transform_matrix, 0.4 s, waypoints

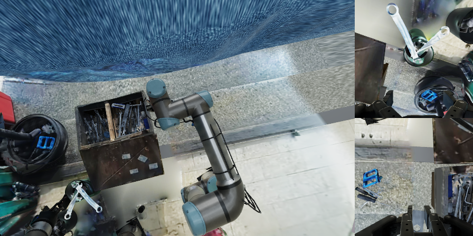R 507 -257 388, 3 2 -100, 32 95 3, 24. L 373 370 421, 48 1 -87, 0 100 1, 88. Camera 220 -188 1347, 21 -12 -97, -53 -85 -1
right matrix: -0.946 0.323 0.032 0.507 0.324 0.946 0.022 -0.257 -0.023 0.031 -0.999 0.388; gripper: 0.024
left matrix: -0.875 0.001 0.485 0.373 0.007 1.000 0.011 0.370 -0.485 0.013 -0.875 0.421; gripper: 0.088

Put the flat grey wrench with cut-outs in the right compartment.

right matrix: -0.926 0.377 -0.002 0.625 0.377 0.926 -0.004 -0.093 0.001 -0.005 -1.000 0.389; gripper: 0.000
